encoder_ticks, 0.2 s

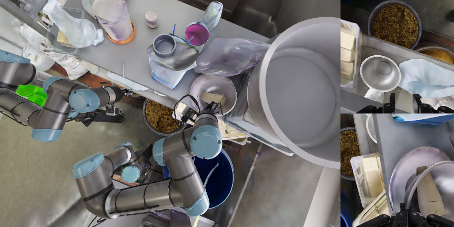R joints 67 -90 64 -85 -77 59, 572 -339 567, 42 7 -90, 89 16 43, 4. L joints 24 -99 83 -76 -67 -104, 388 19 463, 37 12 -92, -60 79 -14, 30. Camera 413 -270 1187, 6 6 -100, 70 -72 0
2806,1025,2773,1079,1176,2724,4,2322,917,2989,1182,1283,870,30

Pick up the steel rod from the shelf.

2806,1025,2773,1079,1176,2724,0,2428,987,2817,1356,1269,916,30
